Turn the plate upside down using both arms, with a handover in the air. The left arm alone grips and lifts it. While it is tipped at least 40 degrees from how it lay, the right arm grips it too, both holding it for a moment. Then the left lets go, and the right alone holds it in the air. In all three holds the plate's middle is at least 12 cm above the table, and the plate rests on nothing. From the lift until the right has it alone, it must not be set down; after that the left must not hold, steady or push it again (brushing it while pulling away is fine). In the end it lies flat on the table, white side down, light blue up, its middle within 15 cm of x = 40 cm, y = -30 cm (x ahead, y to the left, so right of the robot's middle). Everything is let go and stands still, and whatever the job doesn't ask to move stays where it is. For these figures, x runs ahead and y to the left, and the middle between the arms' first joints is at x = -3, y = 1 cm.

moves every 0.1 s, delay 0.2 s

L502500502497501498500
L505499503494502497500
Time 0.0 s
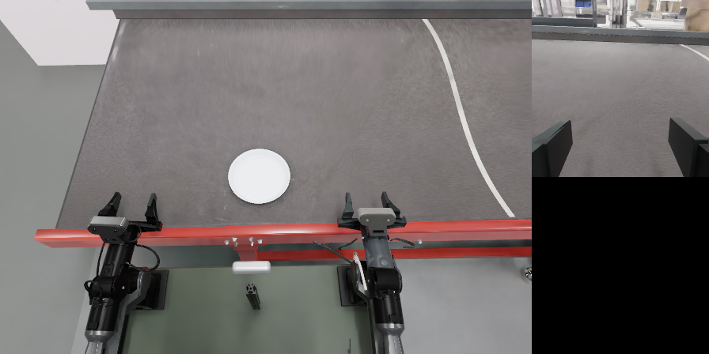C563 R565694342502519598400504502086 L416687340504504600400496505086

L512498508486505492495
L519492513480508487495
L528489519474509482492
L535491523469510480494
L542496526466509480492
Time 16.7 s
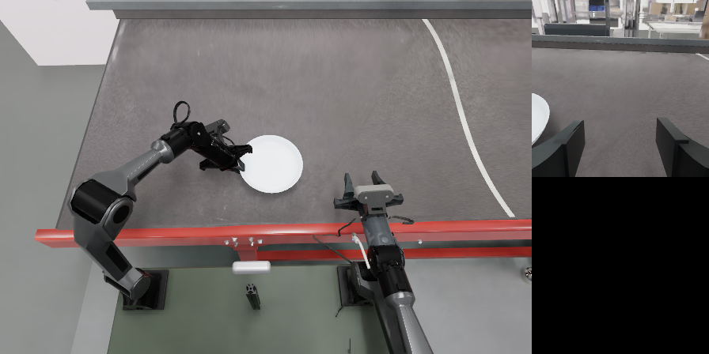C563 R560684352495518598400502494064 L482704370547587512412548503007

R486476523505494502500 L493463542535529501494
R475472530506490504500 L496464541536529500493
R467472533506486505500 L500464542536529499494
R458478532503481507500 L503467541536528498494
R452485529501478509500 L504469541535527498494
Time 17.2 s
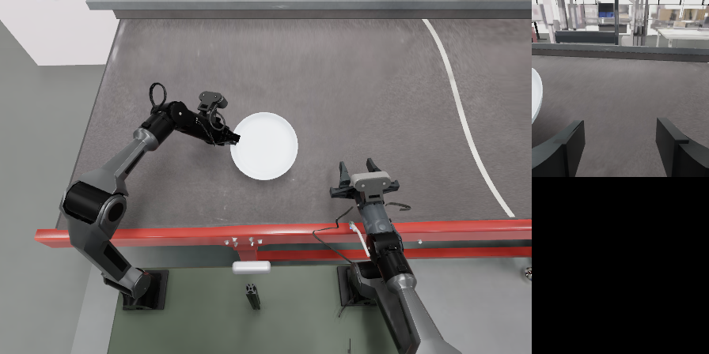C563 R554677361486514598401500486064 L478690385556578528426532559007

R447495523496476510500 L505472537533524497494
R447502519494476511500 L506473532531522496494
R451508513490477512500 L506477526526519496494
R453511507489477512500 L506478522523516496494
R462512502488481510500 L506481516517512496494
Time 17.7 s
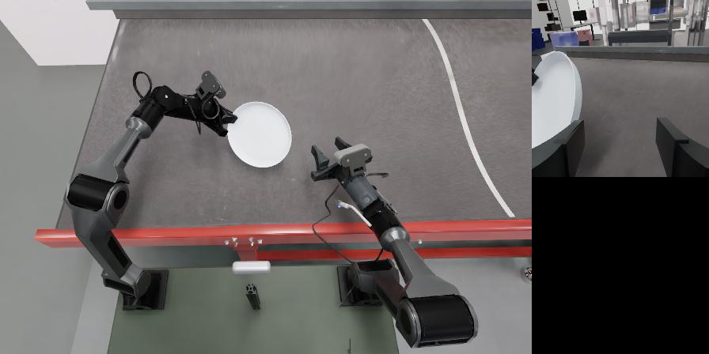C563 R533677371453517587412488455064 L479681397568565534457498590007

R471511500489486508500 L506484511513510495494
R483506500492492506500 L506486508509507495494
R491503501494496505500 L505487506506504495494
R497499502497499504500 L504488504502502494494
R501497502499502503500 L504489502500500494494
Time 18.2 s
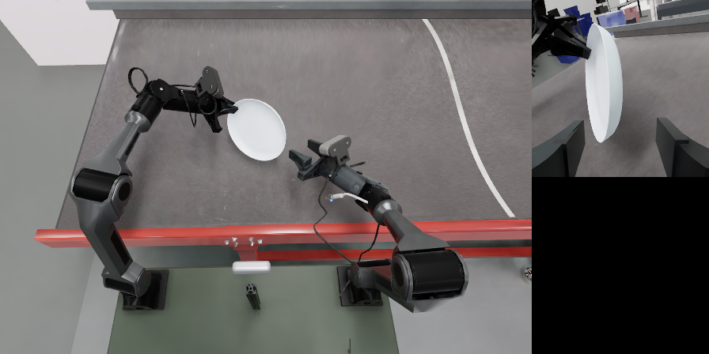C563 R519683370432524570427472438064 L480679402573559534473480594007

R504495503500503503500 L504490502499499494494
R505495504500504503500 L504490502499498494494
R505495504500504503500 L504490502499498494494
R506496504500504502500 L503491502499499495494
R505496503500504502500 L502494502500499497494
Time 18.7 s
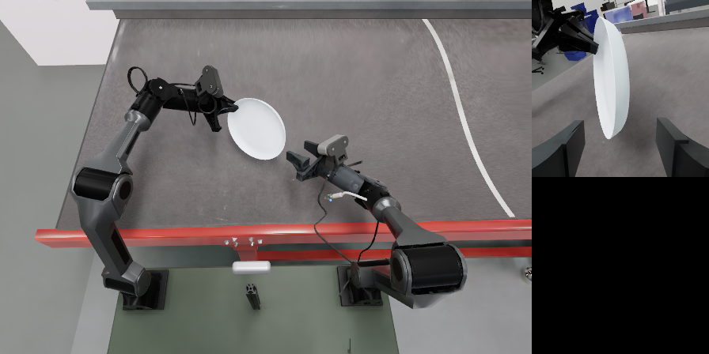C563 R519682370431523569428471438064 L481677402575557533472481594007

R505497503500503501500 L501497501
R504498502
R502499500
hold
hold
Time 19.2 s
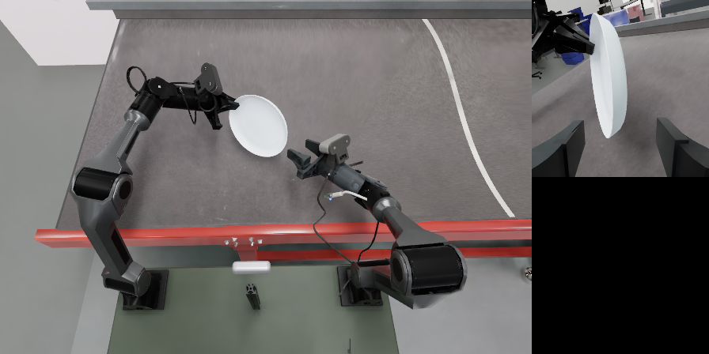C563 R520682371433523571426470439064 L481676402576555534472482594007

hold
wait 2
R495501503
R491501507
R481503516
R474505525
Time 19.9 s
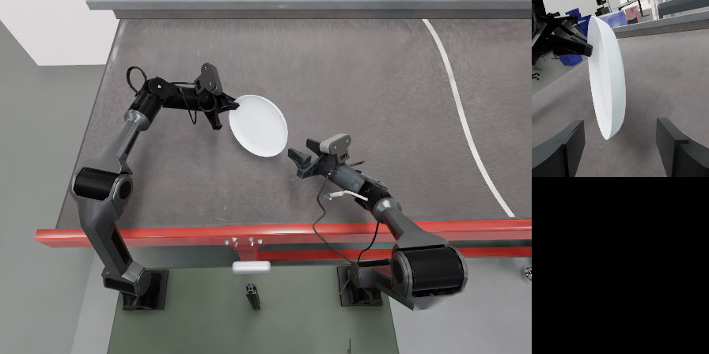C563 R518682372433522571426470440064 L481676402576555534471482594007

R471507530501500499491
R470507531501500499491
R474505527502500499488
R478502523502499500492
R484499515503499500493
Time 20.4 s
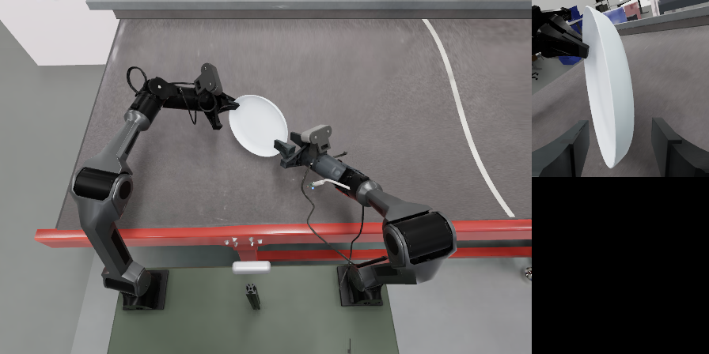C563 R507686383434524571425469442050 L481676403576555534471482594007

R487496509503498500500
R491494504504498499460
R493493501504497499460
R494492499504497499471
R496492500503498500487
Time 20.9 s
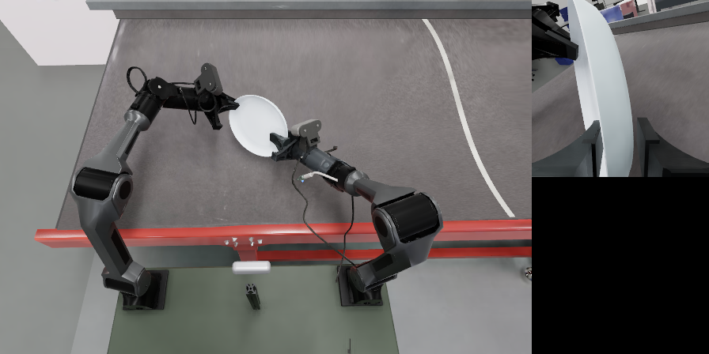C563 R504688386434525571425469442014 L481676403576555535471481594007

R497493501503498500488
R497493501503498500488 L501499498
R497493500503498500490
R498493500 L501500498
R498494500 L501500498
